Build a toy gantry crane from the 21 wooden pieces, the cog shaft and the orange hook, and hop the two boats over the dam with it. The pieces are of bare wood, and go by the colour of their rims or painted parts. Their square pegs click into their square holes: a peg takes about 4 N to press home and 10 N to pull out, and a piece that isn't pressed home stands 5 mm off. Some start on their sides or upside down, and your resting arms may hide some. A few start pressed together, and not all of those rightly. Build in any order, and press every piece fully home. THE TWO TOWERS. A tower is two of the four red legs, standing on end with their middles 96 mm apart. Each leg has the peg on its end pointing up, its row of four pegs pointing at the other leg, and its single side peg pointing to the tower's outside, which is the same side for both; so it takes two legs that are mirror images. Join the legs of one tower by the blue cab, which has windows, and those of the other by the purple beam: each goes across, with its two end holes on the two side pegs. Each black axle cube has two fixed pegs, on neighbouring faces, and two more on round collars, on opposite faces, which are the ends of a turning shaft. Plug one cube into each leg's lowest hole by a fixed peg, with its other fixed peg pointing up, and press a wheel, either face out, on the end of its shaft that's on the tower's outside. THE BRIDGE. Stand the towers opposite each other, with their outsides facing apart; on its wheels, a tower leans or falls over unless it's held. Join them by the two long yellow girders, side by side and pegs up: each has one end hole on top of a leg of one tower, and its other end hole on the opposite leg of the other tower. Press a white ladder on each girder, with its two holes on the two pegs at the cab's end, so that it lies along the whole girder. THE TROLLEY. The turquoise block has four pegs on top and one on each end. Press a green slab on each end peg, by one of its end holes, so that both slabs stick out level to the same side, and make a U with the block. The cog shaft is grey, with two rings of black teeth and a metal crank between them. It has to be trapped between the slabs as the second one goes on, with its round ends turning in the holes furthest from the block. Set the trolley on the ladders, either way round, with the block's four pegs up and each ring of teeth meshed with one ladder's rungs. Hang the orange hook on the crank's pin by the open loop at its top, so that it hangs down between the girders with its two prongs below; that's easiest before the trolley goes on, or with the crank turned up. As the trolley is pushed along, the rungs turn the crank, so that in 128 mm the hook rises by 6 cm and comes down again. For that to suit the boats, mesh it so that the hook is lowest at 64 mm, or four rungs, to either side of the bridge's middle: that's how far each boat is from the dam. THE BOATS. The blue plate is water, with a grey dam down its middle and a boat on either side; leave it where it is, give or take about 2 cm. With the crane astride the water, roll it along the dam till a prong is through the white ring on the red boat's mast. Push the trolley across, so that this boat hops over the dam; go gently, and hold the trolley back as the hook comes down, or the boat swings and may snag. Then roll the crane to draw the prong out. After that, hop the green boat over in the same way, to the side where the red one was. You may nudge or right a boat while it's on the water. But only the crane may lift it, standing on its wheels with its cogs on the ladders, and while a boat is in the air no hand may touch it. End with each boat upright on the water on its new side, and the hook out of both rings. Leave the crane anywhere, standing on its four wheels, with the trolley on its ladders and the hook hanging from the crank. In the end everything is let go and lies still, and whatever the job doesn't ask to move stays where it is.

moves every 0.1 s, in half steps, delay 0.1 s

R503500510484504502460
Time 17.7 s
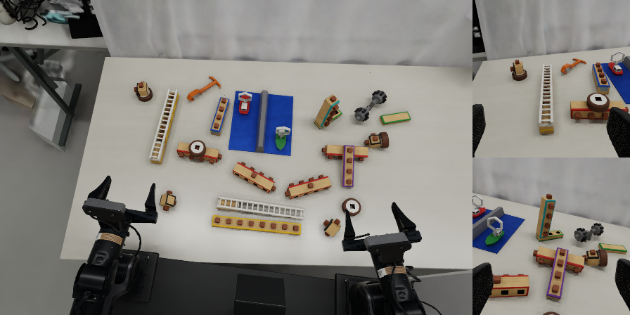C567 R582688297496523597597479509100 L442688313512524596599509485100

R504498520468506504460
R508496531458510503466
R509496539456510505485
R509508547456512505495
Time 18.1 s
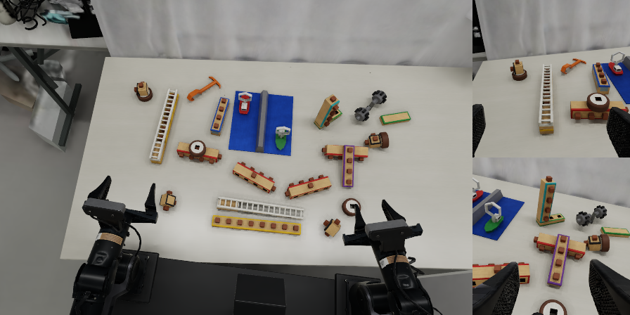C567 R583689301499543591598481510052 L442688313512524596599509485100

R508516551457514507500
R511524557457514509500
R511528561457514507500
R511538565456512505500
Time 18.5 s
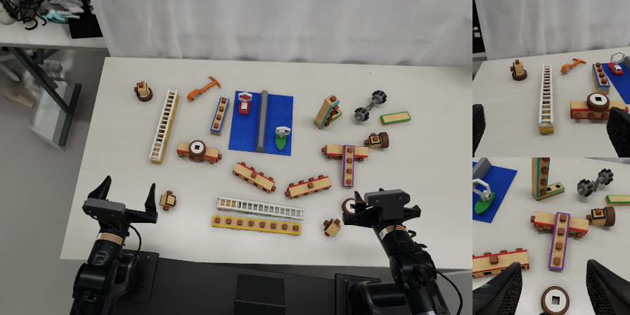C567 R584692310502564576599488507052 L442688313512524596599509485100

R513550565457512507500
R511536543470510505500
R511542539473510507500
R511554543468510506500
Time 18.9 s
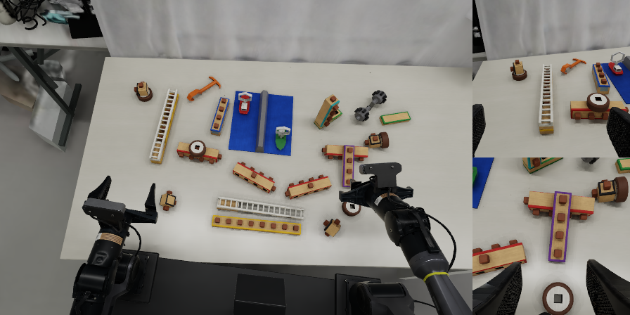C567 R586699318504578562600492503052 L442688313512524596599509485100

R513548541472508505500
R512558537472508505500
R512558535474508505500
R512560533474508505500
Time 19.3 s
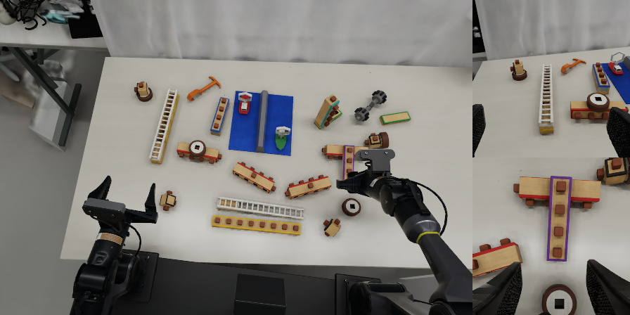C567 R587710325504588546600496499052 L442688313512524596599509485100

R509544523480506504500
R508538517486504504500
R506534513488504503500
R506532513490504503500
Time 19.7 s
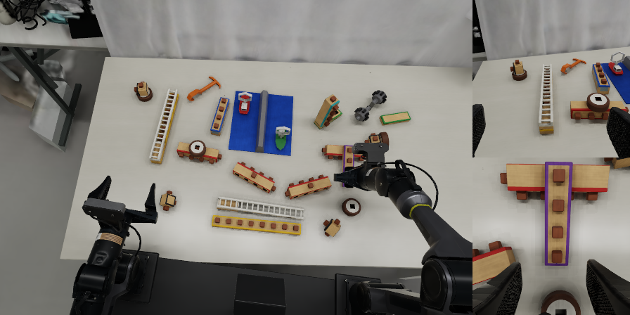C567 R588716327503592538600498497052 L442688313512524596599509485100

R506526513494502501500
R506520513496502500500
R506518513496502500500
R506516515
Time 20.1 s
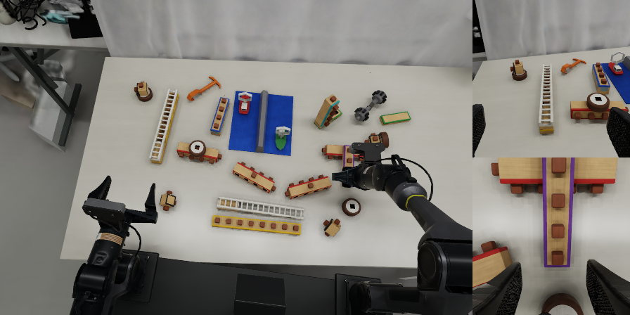C567 R588721328503594533600499496052 L442688313512524596599509485100

R508516513498502502500
R508516513498502502500
R505510511
R503504510
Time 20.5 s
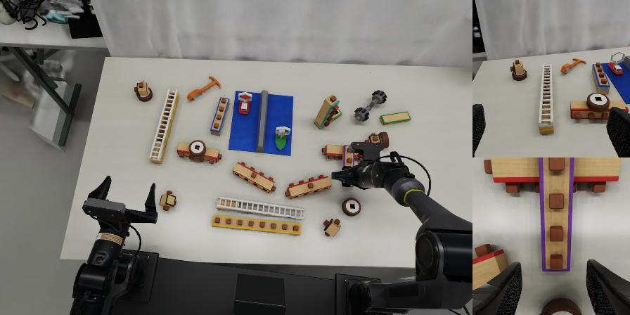C567 R589724329502595531600499495052 L442688313512524596599509485100

R503500510
R503500510
R503500508
R503500508
R505500506
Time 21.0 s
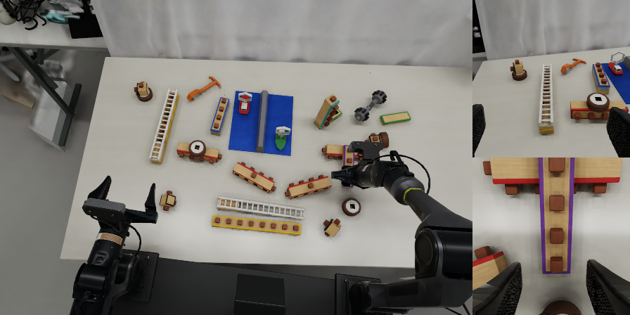C567 R589724330502595531600500495052 L442688313512524596599509485100

R502500504
hold
hold
hold
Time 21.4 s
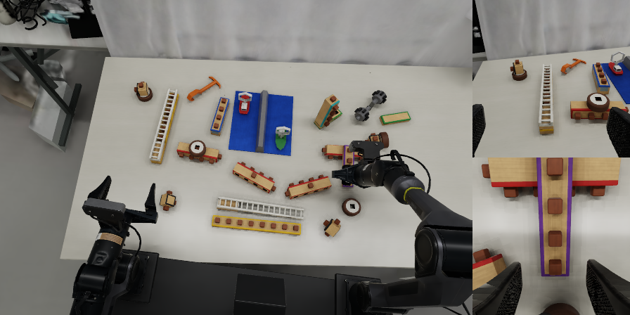C567 R589724330502595532600500495052 L442688313512524596599509485100

R501518508
R502534514
R502540516
R501526510
R501520510
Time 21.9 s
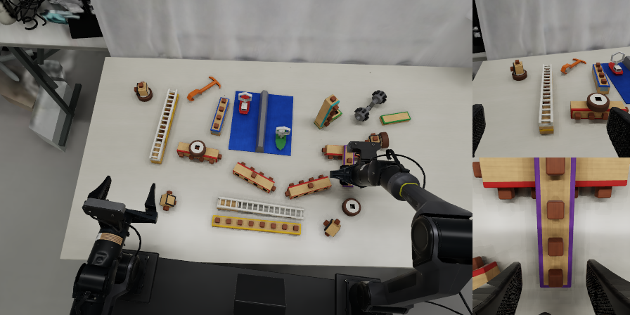C567 R589729332502595531600500495052 L442688313512524596599509485100

R501518508502502500500
R501520508
R501518506
R500514502
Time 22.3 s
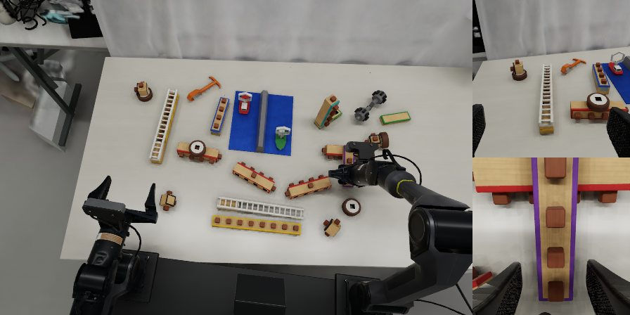C567 R589732334502595532600500495052 L442688313512524596599509485100

R500512502
R500514502
R500512502
R500510502
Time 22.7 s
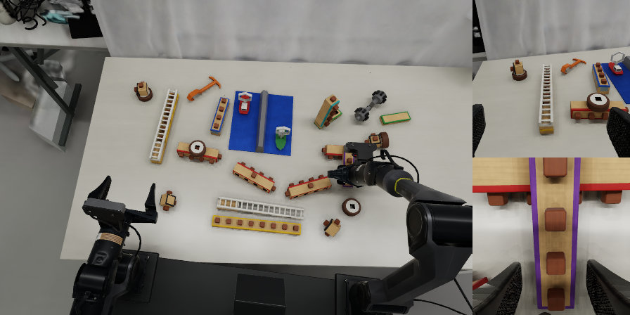C567 R590735334502595532600500495052 L442688313512524596599509485100

R500506502
hold
hold
R500500500500500500460
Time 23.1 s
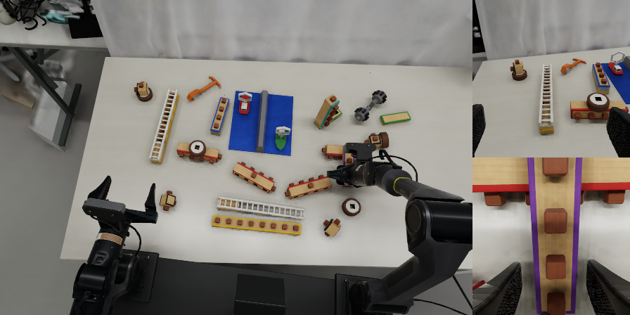C567 R590735334502595532600500495052 L442688313512524596599509485100

R500500500500502500460
R500500500500500500463
R500500500500500500469
R500500500500500500469
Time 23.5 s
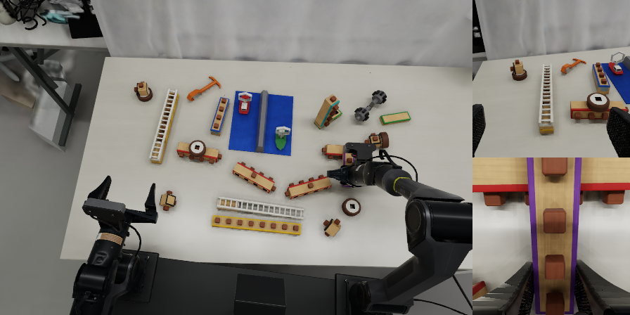C567 R590735334502595532600500494031 L442688313512524596599509485100

R500500500500500500469
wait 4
R500478500
R500456500
R496428500
R492404503500498500490
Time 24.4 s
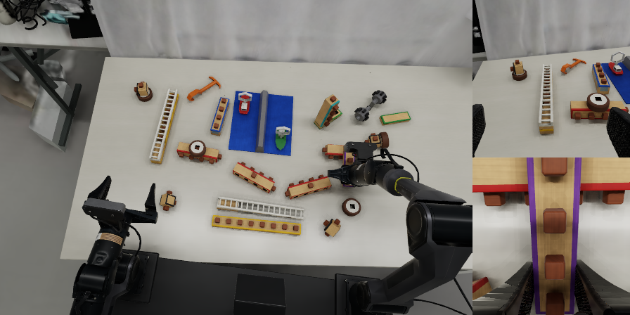C567 R590731334502595531600500494031 L442688313512524596599509485100

R464418500492490499490
R437438497484480500490
R439462493484480500490
R434480489482478500490
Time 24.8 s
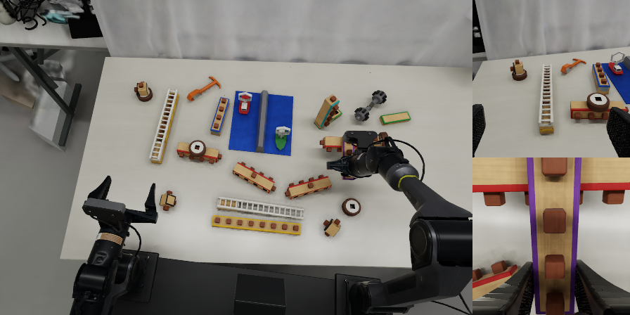C567 R584721335500596527600500500031 L442688313512524596599509485100

R424492487480476498490
R434498487482480498490
R434502483482480498490
R439502481482482498490
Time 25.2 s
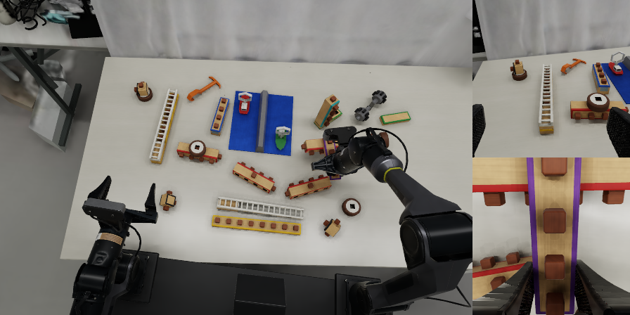C567 R572720333498599516599500514031 L442688313512524596599509485100

R444502482482484498490
R454500485486486498490
R462504486490490497490
R470508487492492499490
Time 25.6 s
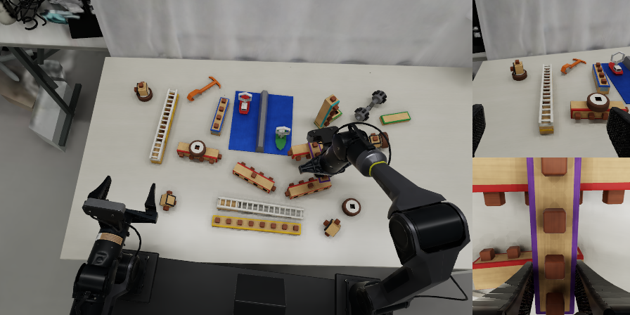C567 R564721332499600508597500522031 L442688313512524596599509485100

R476510487492494499490
R481510488492494499490
R481508490494494499490
R481506490494494499490
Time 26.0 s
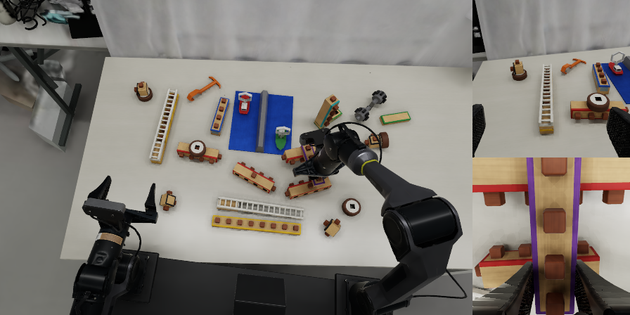C567 R561723331499600505597499525031 L442688313512524596599509485100

R483506490494494499490
R483504492494496499490
R489502491
R493498493
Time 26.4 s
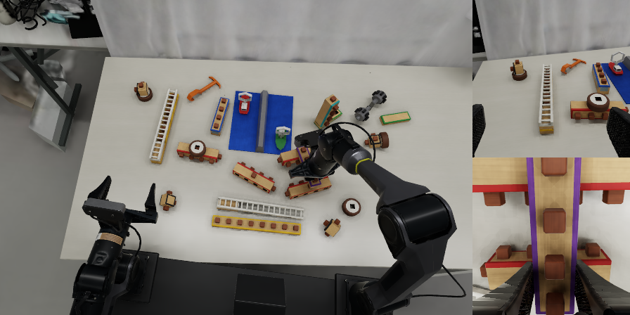C567 R559724330500600503596499528031 L442688313512524596599509485100

R495496494
R495496494
R495496494
R495496494
R498498496
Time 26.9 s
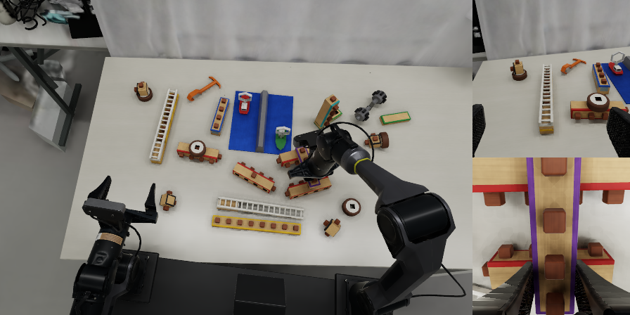C567 R558724330500600502596499528031 L442688313512524596599509485100

hold
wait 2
R498500498
R496500496502498502490
R496504496
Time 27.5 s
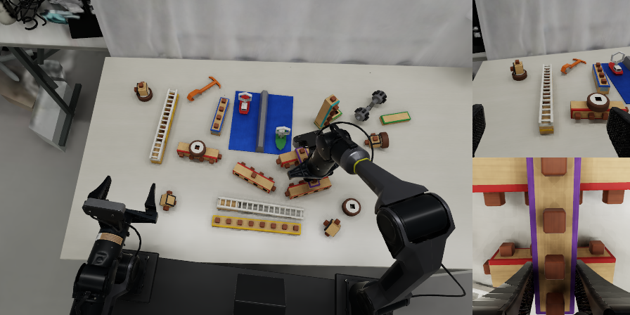C567 R558724329500600502596499528031 L442688313512524596599509485100

R498506496
R500508498
R500510498
R500508498
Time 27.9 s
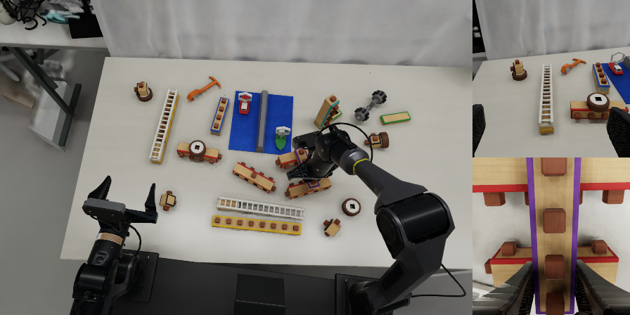C567 R558725329500600502596500528031 L442688313512524596599509485100

R500508498
R500506498
R500506498
R500506498
R500506498
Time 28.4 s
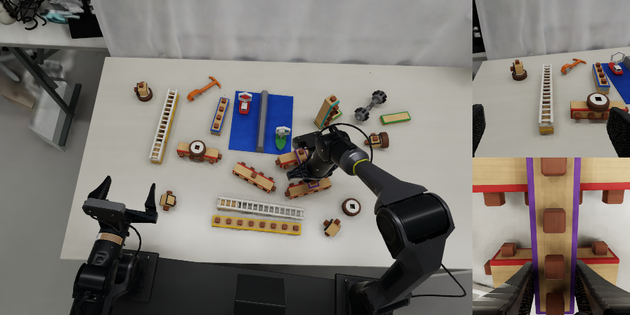C567 R558725329500600502596500528031 L442688313512524596599509485100

R500506498
R500504498
hold
hold
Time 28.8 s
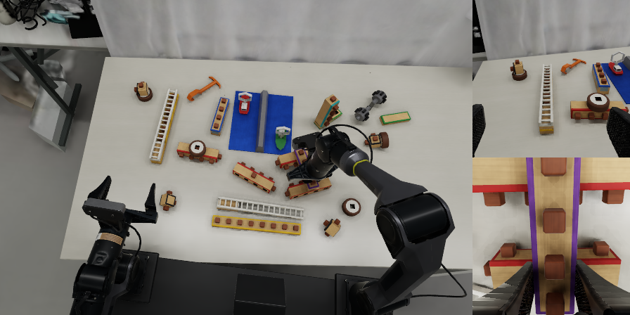C567 R558726329499600502596500528031 L442688313512524596599509485100

hold
R502502500
R504504502496500500490
R504506502
R502506502
R502504504
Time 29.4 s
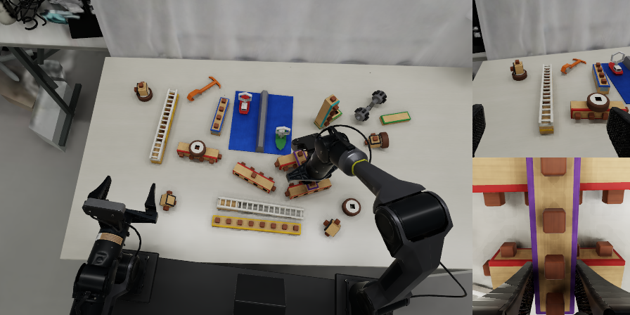C567 R558727328499600501596500529031 L442688313512524596599509485100

R502502504
R503504506
R503506506
R503510506
R503516506
R504520502
R506524497498500498490
R506528497
R507532493496500498490
R507536489494500499490
R509538489494500497490
R509538489494500497490
R509538489494502499490
R507538489494502499490
R507538489494502499490
R509538489494500497490
R509538489494500497490
R509538489494502499490
R507538489494502499490
R507538489494502499490
R509538489494500497490
R509538489494500497490
R509538489494502499490
R507538489494502499490
R507524495496500498490
R506510501498500498490
R505498506500500500490
R505486511502502500490
R505486511
R505488509
R505494507
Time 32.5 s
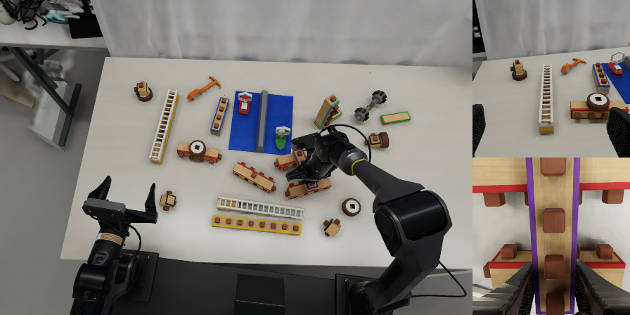C567 R557727329499600501596501529031 L442688313512524596599509485100

R505498506
R505500506
R506502503
R506502503
R506502503
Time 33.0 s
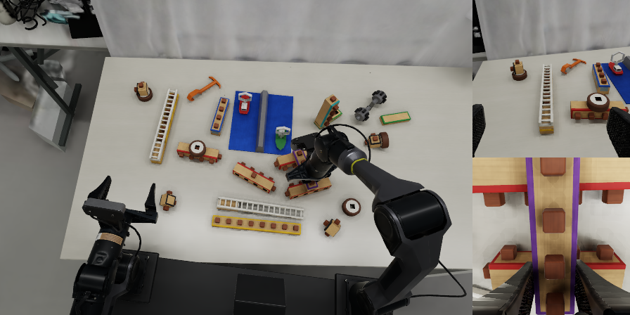C567 R557727329499600501596501529031 L442688313512524596599509485100

R504504504
R504506504
R504510504
R506516503
R506520501
R508524497498502498490
R507526495
R509532493496502498490
R511536489494502499490
R511538487492502497490
R511538487494502497490
R511538489494502497490
R511538487494502497490
R511538487494502497490
R511538487494502497490
R511538489494502497490
R511538487494502497490
R511538487494502497490
R511538487494502497490
R511538489494502497490
R511538487494502497490
R511538487494502497490
R511538487494502497490
R500500500500500500490
hold
R502506498
R502504498
R502498500
R502492500
R502486498
R502478498
R502482500
R500486504
R499490506
R501494506
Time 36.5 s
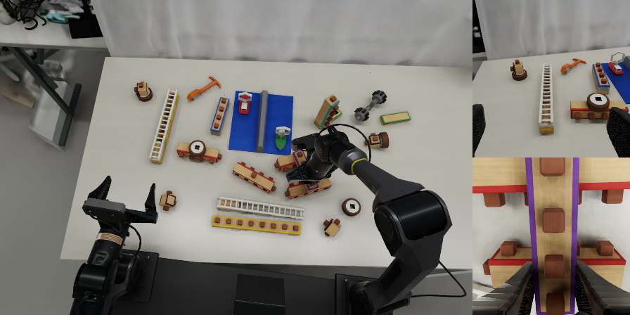C567 R558727328499600500596501529031 L442688313512524596599509485100

R501494506
R500492504
R500492504
R500492504
R500492504
R500492504
R500494504
R498494504
R500494502
R500496502
hold
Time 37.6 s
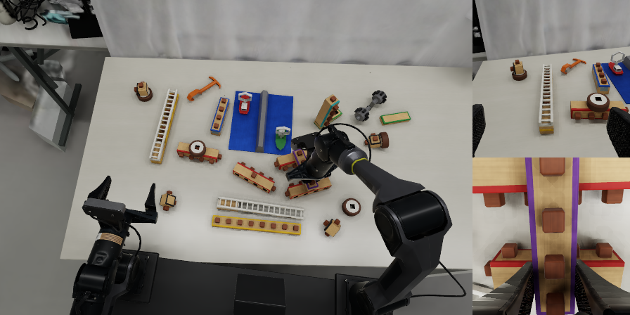C567 R557726329499600501596501529031 L442688313512524596599509485100

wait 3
R502500500502502500490
R504502500504504502490
R504506500
R506510497
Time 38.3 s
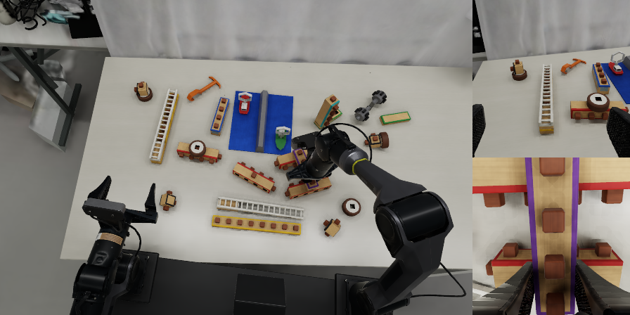C567 R557726329499600501596501529031 L442688313512524596599509485100

R506512499
R504512500
R504512500
R504514498
